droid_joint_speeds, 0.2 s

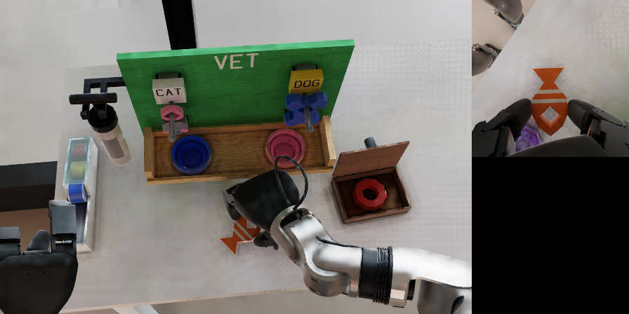R joints -44 -25 73 -2 -25 49 3, 283 14 46, -9 20 -98, 80 59 5, 37, tips -12 60 129, -14 106 127, -47 42 59. L joints 11 75 -34 -18 37 41 74, 268 267 185, 89 15 -43, 44 -52 73, 46, tips 9 56 126, 10 110 133, 45 42 55. Camera 51 56 776, 43 -4 -90, -10 -100 0

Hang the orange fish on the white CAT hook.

[-0.53, 0.17, 0.65, -0.14, -0.61, 0.40, 0.28, 0.82, 0.000, 0.000, 0.000, 0.000, 0.000, 0.000, 0.000, 0.000, 0.000, 0.00, 0.00, 0.00, 0.00, 0.00, 0.00, 0.00, 0.46, 0.000, 0.000, 0.000, 0.000, 0.000, 0.000, 0.000, 0.000, 0.000]
